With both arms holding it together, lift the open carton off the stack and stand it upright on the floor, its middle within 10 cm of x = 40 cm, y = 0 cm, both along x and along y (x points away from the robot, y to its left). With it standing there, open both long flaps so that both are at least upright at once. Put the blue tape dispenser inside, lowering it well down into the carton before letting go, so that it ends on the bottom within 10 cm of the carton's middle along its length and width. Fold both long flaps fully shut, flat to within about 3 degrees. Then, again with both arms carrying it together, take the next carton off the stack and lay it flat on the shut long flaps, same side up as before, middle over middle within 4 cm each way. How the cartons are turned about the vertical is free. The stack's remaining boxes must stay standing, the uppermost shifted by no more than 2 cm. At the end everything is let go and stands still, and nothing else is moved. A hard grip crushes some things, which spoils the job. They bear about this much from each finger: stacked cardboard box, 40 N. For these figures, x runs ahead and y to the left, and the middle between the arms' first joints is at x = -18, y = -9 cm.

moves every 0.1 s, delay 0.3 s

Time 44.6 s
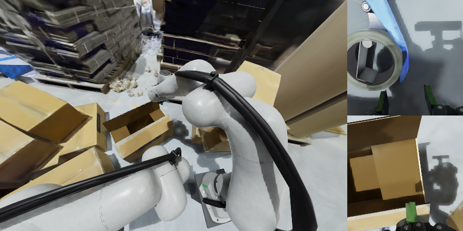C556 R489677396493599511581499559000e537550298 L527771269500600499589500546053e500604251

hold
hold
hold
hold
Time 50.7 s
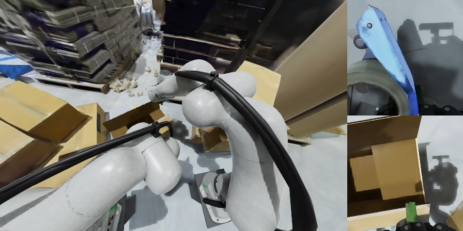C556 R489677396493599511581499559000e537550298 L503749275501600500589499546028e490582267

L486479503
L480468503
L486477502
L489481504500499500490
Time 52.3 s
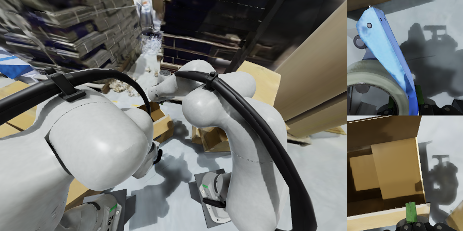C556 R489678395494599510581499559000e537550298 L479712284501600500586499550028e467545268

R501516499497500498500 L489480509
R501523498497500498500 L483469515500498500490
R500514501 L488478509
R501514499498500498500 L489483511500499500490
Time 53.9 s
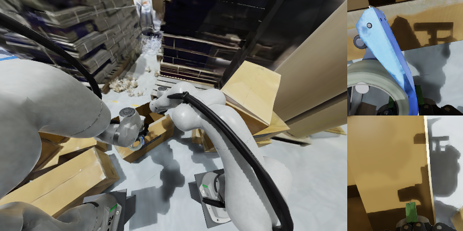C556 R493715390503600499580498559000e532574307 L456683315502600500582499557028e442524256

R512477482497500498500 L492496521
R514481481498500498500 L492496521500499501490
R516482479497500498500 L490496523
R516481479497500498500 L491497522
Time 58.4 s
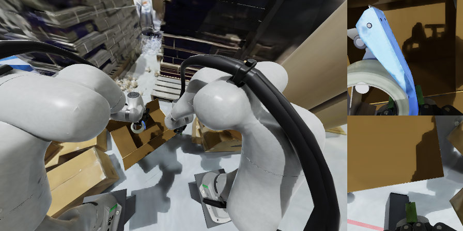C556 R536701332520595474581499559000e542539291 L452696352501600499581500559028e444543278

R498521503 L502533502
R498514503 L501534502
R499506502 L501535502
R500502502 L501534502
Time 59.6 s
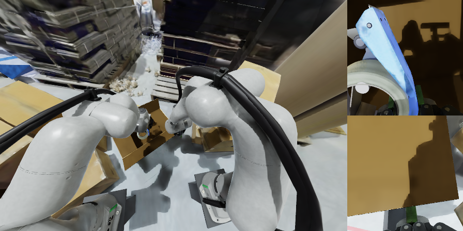C556 R537712332520595474581499559000e539546296 L455738354500600499581500559028e447578293

L501535501
L502534502
L502534502
L501534502
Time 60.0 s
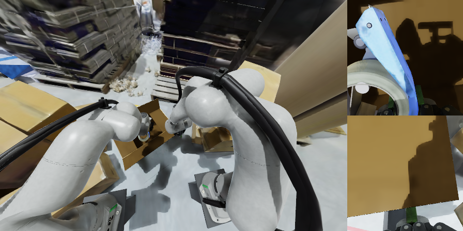C556 R537712332520595474581499559000e539546296 L455752354500600499581500559028e447592295

L501533502
L501530502
L501518502
L501514501
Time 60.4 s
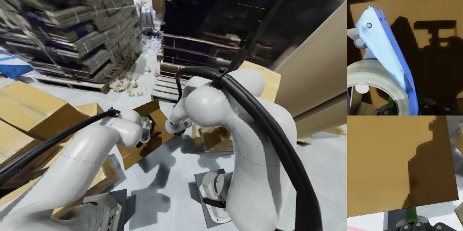C556 R537712332520595475581499559000e539546296 L455766354501600499581500559028e447606294

L500512501
L500516500
L500512500
L500508501
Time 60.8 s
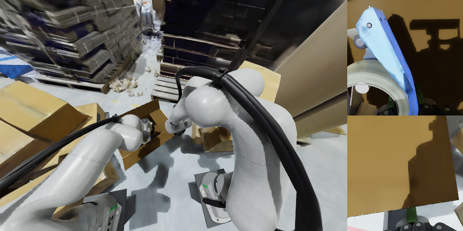C556 R537712332520595475581499559000e539546296 L455775354501600499581500559028e446616292

L500505501
L500508500
L500508500
L500506501
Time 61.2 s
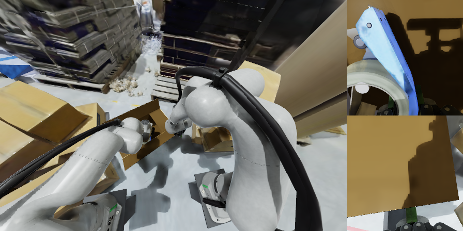C556 R537712332520595475581499559000e539546296 L455778354501600499581500559028e446621290

L499504501
L499505500
L499504500
L500502500
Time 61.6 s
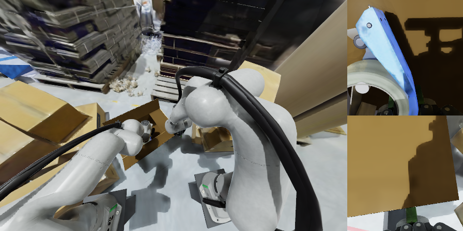C556 R537712332520595475581499559000e539546296 L455781354501600499581500559028e445624289

hold
hold
hold
L500499500500499500525
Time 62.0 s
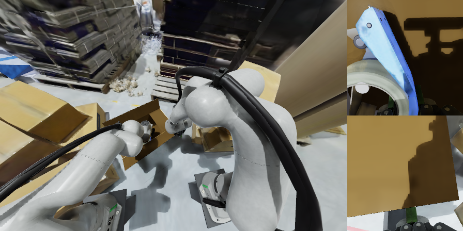C556 R537712332520595475581499559000e539546296 L455782354501600499581500559028e445625289

L500499500500499500525
L500500500500500500525
L499501498500500500516
L499501499500500500507
hold
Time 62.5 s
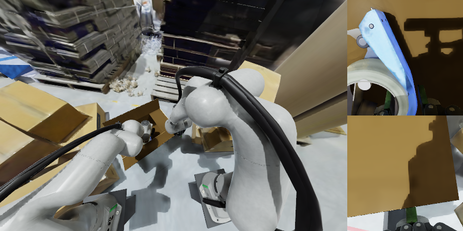C556 R537712332520595475581499559000e539546296 L455782354501600499580500560041e445625289

hold
hold
hold
hold
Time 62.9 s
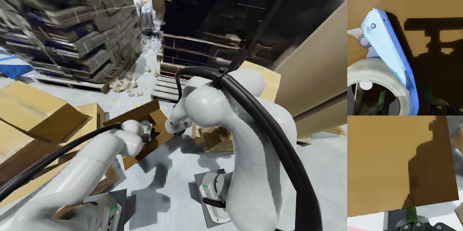C556 R537712332520595475581499559000e539546296 L455782354501600499580500560052e445624289

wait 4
L500495500
L500490500
L500477499
L500468499
L500456498
L500450497
L499444496
L499442496
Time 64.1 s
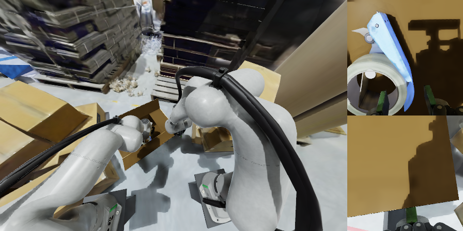C556 R537712332520595475581499559000e539546296 L455770355501600499580500559052e446611293

L499442496
L499442496
L498442496
L498442496
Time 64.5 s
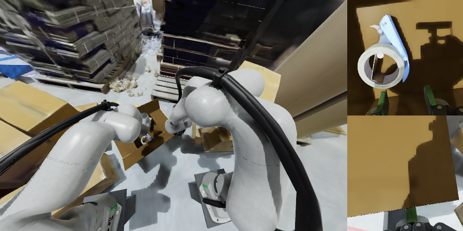C556 R537712332520595475581499559000e539546296 L455750355501600499580499559052e447591295

L498442496
L499443496
L498442496
L498442496
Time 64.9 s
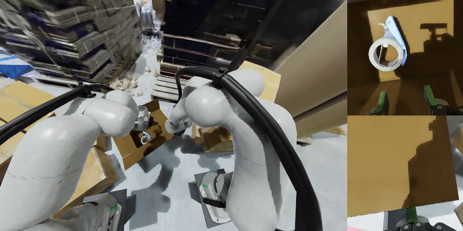C556 R537712332520595475581499559000e539546296 L455726355501600500580499559052e447569291

L498444496
L499447496
L499462497
L498475497
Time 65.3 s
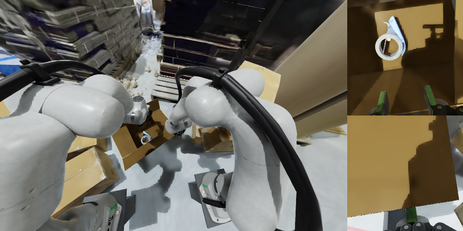C556 R537712332520595475581499559000e539546296 L455700355502600500580499559052e446549282

L497492497
L498498497
L499499498
hold
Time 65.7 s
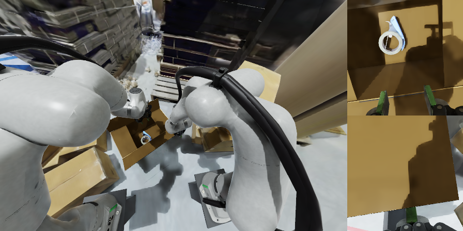C556 R537712332520595475581499559000e539546296 L455688355501600499580499559052e445540275

hold
hold
hold
hold
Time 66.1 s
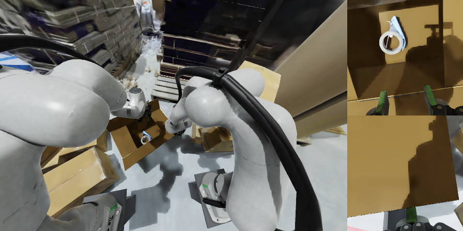C556 R537712332520595475581499559000e539546296 L455688355501600499580499559052e445540275

hold
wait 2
L494500501501499500460
L487499503501499500460
L476499506502498501460
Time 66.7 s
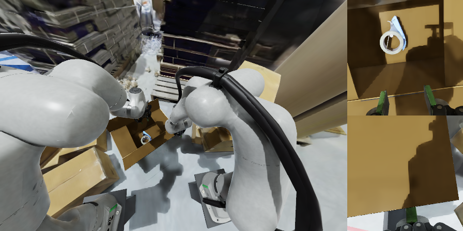C556 R537712332520595475581499559000e539546296 L455688354501600499580500560052e445540275

L469498508503497501461
L466498508503497501471
L467498507503498501480
L467498508503498501489
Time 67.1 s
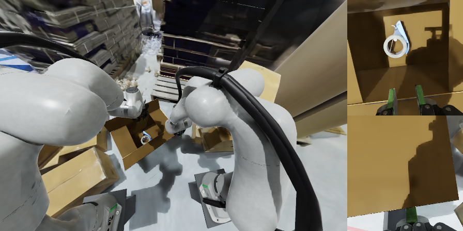C556 R537712332520595475581499559000e539546296 L448687356500600501579499562025e443539275

L468498508503497502500
L467498508503497502500
L467498509503497501500
L467499509503498501500
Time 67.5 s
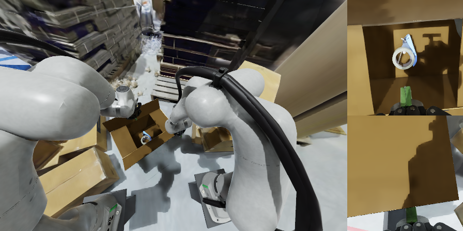C556 R537712332520595475581499559000e539546296 L432686360497600506575498566000e438539276

L466500509503498501500
L468500510503497502500
L468500510503497501500
L467499510503497501500
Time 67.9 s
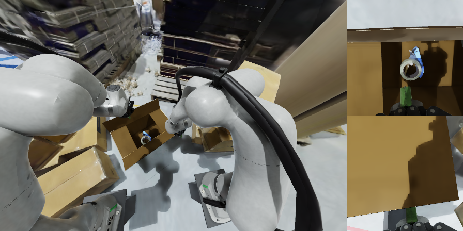C556 R537712332520595475581499559000e539546296 L420685362495599509573497568000e434539277

L466499509503497501500
L467500510503498502500
L468500510503498502500
L467500510503497501500
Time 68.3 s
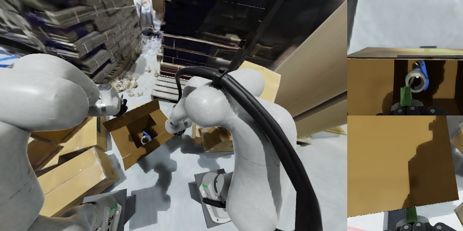C556 R537712332520595475581499559000e539546296 L406684366492599513570496572000e430541278

L466500509503497501500
R496498504 L475509509503497501500
R493497509501500501500 L484518508503498501500
R488487516503500502500 L494527507503498501500
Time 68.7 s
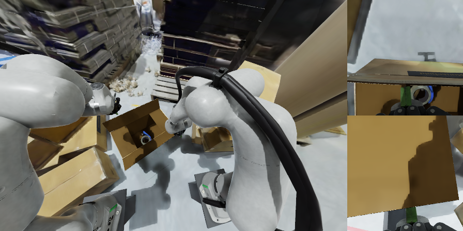C556 R537712332520595475581499559000e539546296 L390683369489598516566495575000e425543280

R485479519504500503500 L496529506503498501500
R488480514503500503500 L499521504
R487483516503500503500 L505512497501499500500
R486485519504500503500 L508505490501498500500
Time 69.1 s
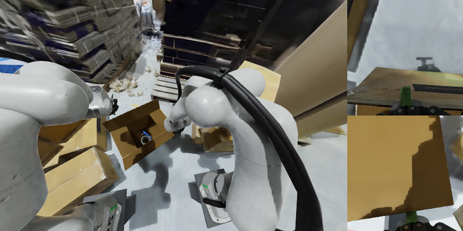C556 R533709336518596477581499559000e539545295 L386691371487597519564494576000e423548284

R488487517504500502500 L507503491
R489488515503500502500 L511501486
R487491517503500502500 L515498480
R481490526504500504500 L520499472
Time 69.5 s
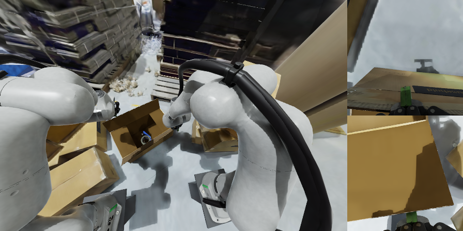C556 R527701345513598483581499559000e541541293 L388696369486597520563493578000e425550285

R481491525504500504500 L520501473
R481497524504500503500 L515504479499505500500
R481500525504500503500 L513505482498510501500
R479504526504500503500 L510505485496514501500
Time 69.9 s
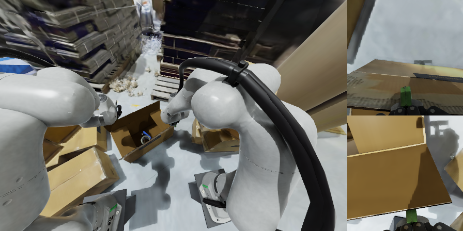C556 R521698352510599488581499559000e541541293 L394695361486597520563493578000e428547283

R480505526504500504500 L510506486495515501500
R481508525504500504500 L509509488496506499500
R482510525505500504500 L509511488498497497500
R484516523505500504500 L510515487500490496500
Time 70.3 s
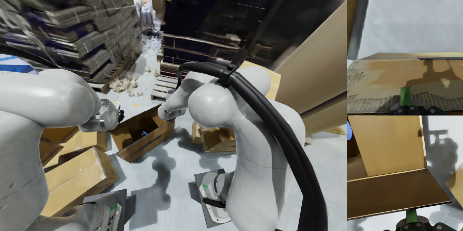C556 R513698362506600494581499559000e540544295 L400698353487598518574498567000e429545282

R485521519506500505500 L510517488501485496500
R487525517504500504500 L510522488501488497500
R487527517503500503500 L512524487500493498500
R487527516 L511528488500497499500
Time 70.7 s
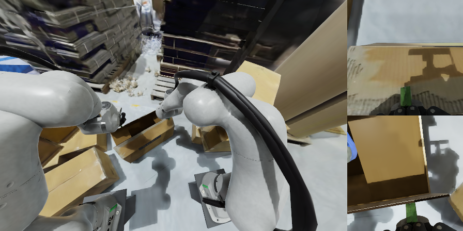C556 R506703372501600501581499559000e538552299 L404702348490598514569497572000e428547283

R489527514 L508528490
R494517508 L505519495
R496514506 L503516498
R497513504 L503515499
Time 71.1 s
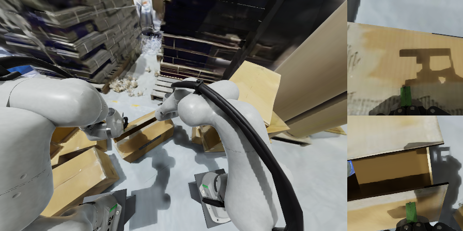C556 R502714378498600505581499559000e536562304 L408712342491599513562496578000e429552286

R497516504 L503518498
R497514504 L502517499
R498509503 L500511501
R499506501 L500508502
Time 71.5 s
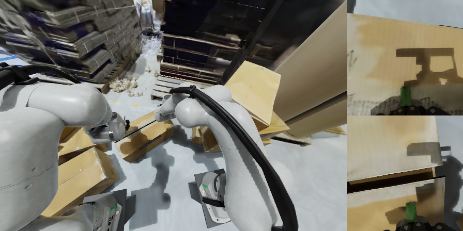C556 R500722380498600505581499559000e534570307 L410720340491599513563496578000e429558289

R499506501 L500508501
R499506501 L501508501
R499507501 L500509501
R499505501 L500507501
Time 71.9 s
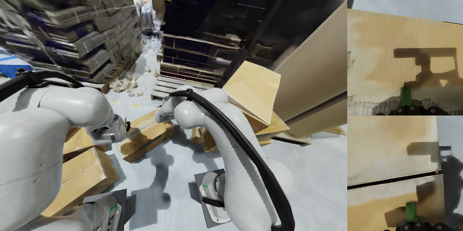C556 R500725380498600505581499559000e534573308 L410723340491599513562496578000e429562291

R499504502 L500506501
R499503502 L500506501
R500503501 L500506501
R499502501 L500506501
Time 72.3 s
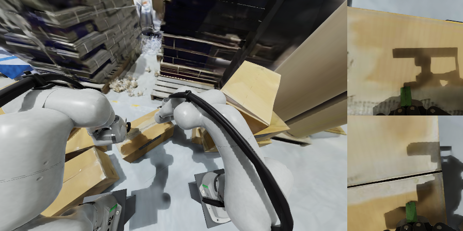C556 R500727381498600505581499559000e534575308 L410725340491599513562496578000e429564292

R500502500 L500506501
R500502500 L500506501
L500506501
L500506501
L500506501
L500506501
L500506501
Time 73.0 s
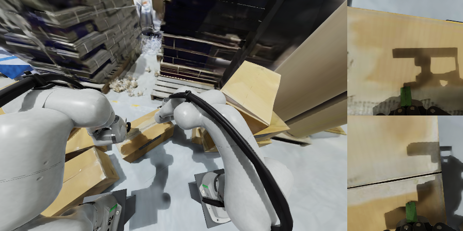C556 R500727381498600505581499559000e534576308 L410725340491599513562496578000e429563292

L500506501
L500506501
L500506501
L500506501
R500503500 L500506501
R500505500 L500506501
R500505500 L500506501
R500504501 L500506501
R499504501 L500506501
R500504500 L500506501
R500504501 L500506501
R500504500 L500506501
R500504500 L500506501
R500504501 L500506501
R500504500 L500506501
R499504500 L500506501
R500504500 L500506501
R500504501 L500506501
R500504501 L500506501
R499502500 L500504501
R500499500 L500502501
R500490500 L500496501
R500482499 L500490501
R502469495500499501500 L502483501
R504464490500498502500 L504480500501500499500
R506462487501498502500 L506482500
R507464487502498502500 L507485500
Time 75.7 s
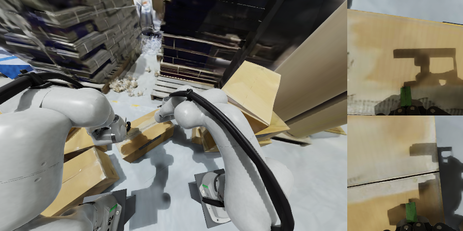C556 R500723381497600505581499559000e535572308 L410722340491599514562495578000e429562291

R506468487501498502500 L507487501501501499500
R506468486501498503500 L509488502
R508467486501498503500 L508489501501500498500
R508465483502498503500 L510489502502500498500
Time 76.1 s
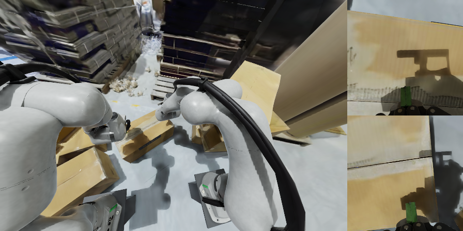C556 R501709377494600507579500561000e538558304 L412715341492599515563493578000e429555288

R504477487 L507493502
R505478487501499503500 L508495502501500499500
R507475487501498503500 L511495503501501498500
R509464483502497504500 L515492504502501498500
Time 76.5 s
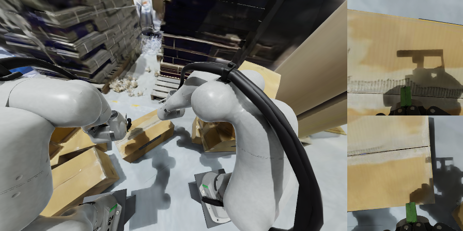C556 R504695371490599509577502563000e545545299 L416710342494598517563490577000e430551285

R506472486501498503500 L508494502
R505477486501499503500 L507495502502500499500
R507476486502498503500 L511495503502500498500
R508465482502498503500 L515492504502500497500
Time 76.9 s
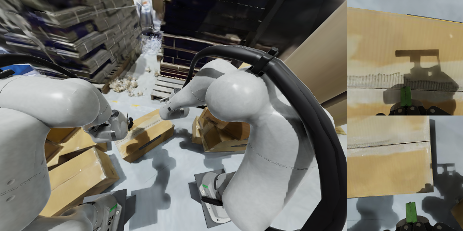C556 R506686367486599510575504565000e550537294 L420708343496598518564488576000e430549284

R507473485501498502500 L509494502
R506477486501498502500 L508495502502500499500
R506476486501498503500 L511495502502500498500
R509466482502498504500 L514492504503500498500
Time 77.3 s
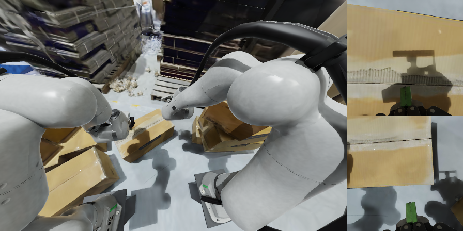C556 R508675361482598512574505567000e556528286 L425705344498598521564485576000e430548283

R507474486501498503500 L508494503
R506478486501498502500 L508495502501500499500
R506475485501498502500 L511495502501501498500
R509465481502498503500 L514492504502501497500
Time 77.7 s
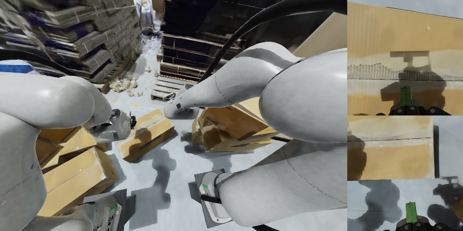C556 R510665356478596514572507569000e562521277 L429703345500597523564482575000e430546282

R507474485501498503500 L508494502
R506479486501498503500 L507495502502500499500
R507477486501498503500 L511494504502501499500
R509465481502498503500 L515492504502501498500
